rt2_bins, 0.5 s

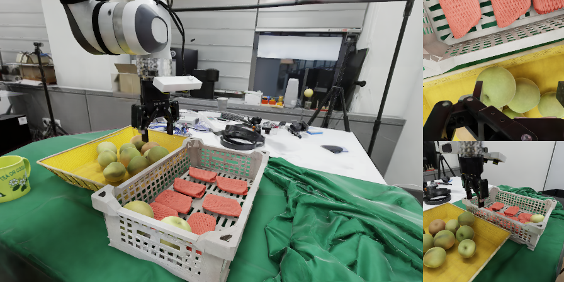R 550 71 153, 1 -2 -100, -98 21 -1, 86. Camera 93 -297 357, 86 38 -34, 42 -91 5

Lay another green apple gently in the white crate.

0 139 138 124 128 128 151 5
